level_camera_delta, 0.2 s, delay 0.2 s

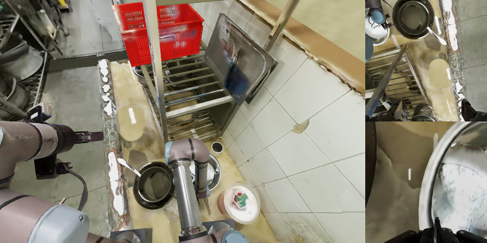R 101 1327 227, 28 95 14, 85 -31 42, 5. L -304 460 220, -3 87 49, -100 1 -7, 88. Camera 1432, 4 85 53, 100 -4 0

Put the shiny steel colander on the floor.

R500506500500501500514
